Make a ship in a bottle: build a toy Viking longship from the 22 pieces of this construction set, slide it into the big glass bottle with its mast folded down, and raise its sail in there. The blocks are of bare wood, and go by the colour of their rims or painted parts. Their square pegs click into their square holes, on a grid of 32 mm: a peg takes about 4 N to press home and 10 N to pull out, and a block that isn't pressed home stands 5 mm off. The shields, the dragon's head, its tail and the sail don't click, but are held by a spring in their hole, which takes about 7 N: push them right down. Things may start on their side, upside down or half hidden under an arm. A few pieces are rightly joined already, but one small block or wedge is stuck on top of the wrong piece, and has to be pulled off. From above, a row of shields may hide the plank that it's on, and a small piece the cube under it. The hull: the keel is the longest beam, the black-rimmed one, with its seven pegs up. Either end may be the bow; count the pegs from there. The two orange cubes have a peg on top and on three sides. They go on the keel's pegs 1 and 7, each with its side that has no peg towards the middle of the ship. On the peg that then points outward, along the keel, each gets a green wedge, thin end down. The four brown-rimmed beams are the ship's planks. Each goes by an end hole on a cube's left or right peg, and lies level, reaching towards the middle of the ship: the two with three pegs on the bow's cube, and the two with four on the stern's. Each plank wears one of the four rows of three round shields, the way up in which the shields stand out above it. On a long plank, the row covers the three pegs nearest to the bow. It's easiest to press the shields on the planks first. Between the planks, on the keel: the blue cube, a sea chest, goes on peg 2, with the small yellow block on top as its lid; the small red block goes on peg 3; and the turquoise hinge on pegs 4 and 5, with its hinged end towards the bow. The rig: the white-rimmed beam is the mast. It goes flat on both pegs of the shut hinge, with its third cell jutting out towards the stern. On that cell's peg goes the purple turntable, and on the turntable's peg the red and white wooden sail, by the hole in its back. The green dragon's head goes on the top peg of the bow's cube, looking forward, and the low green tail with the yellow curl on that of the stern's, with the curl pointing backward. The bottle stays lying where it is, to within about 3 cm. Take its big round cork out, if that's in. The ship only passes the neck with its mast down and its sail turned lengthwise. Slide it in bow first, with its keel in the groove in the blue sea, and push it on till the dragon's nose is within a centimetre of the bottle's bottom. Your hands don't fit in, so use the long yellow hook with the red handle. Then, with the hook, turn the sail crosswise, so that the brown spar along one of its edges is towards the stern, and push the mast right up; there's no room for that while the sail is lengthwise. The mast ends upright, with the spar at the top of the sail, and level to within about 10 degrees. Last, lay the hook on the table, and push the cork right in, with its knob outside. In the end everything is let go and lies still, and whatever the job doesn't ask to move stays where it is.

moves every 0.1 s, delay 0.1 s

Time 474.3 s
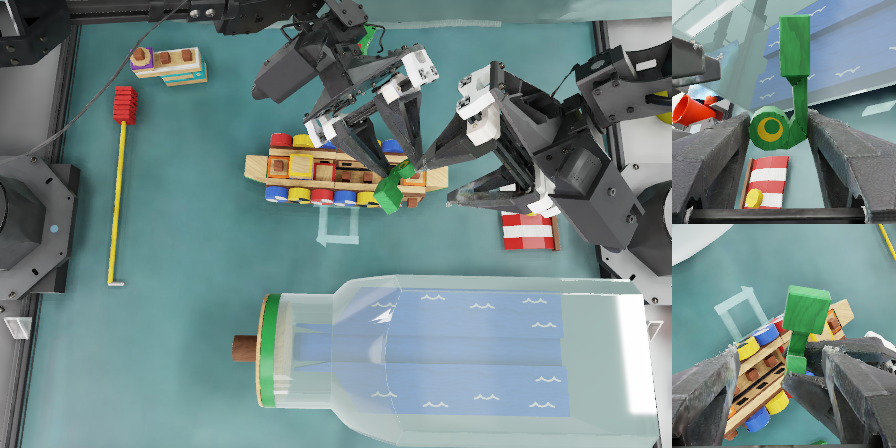C578 R527609283431570480431446548046 L518619291545529416427566484030

R494492501
R495492501
R495493501
R495493501
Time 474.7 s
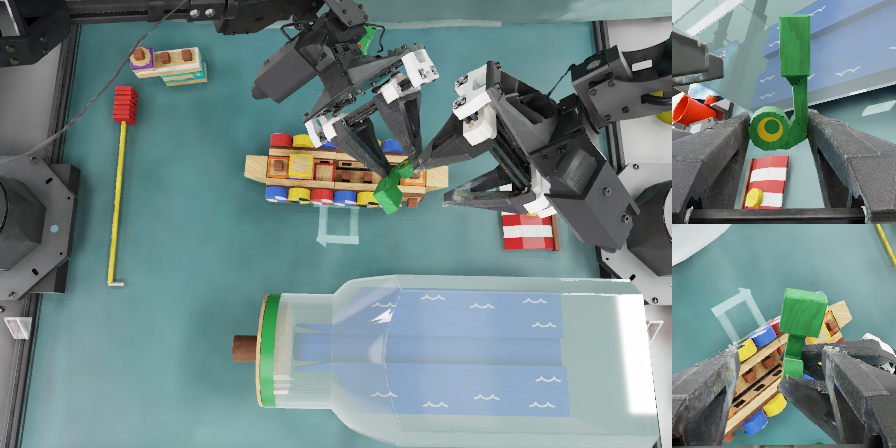C578 R526609283431569480431445548046 L518619291545529416427566484030

R497495501
R498496500
R499498500
hold
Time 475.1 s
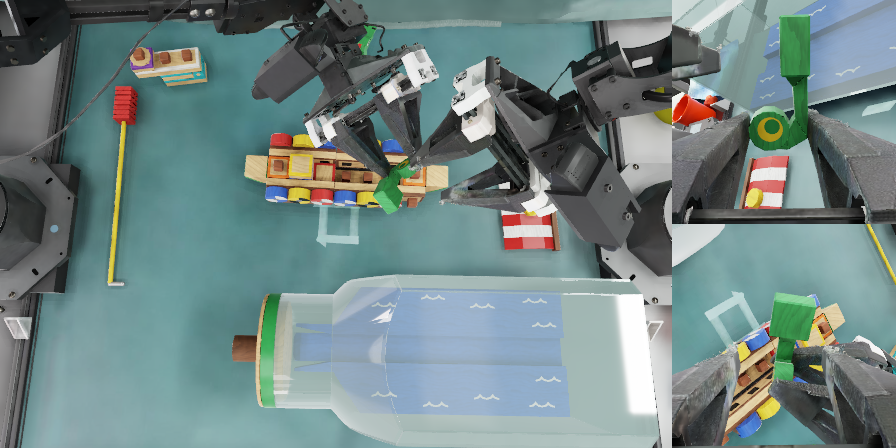C578 R525607284430568480432444548046 L518619291545529416427566484030

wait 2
R497497501492506497500
R495495501484513494500
R492501500488511495500
R490508500495505497500
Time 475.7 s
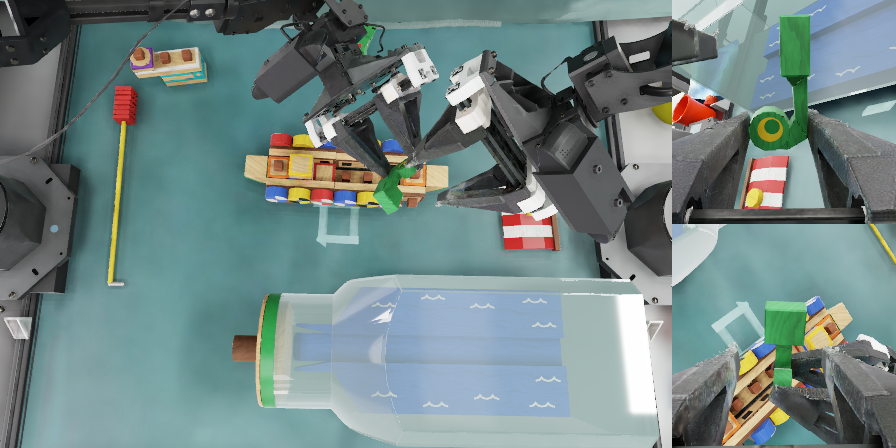C578 R524606283430568479435453560046 L518619291545529416427566484029

R485515498
R482520495
R482519494
R484516494
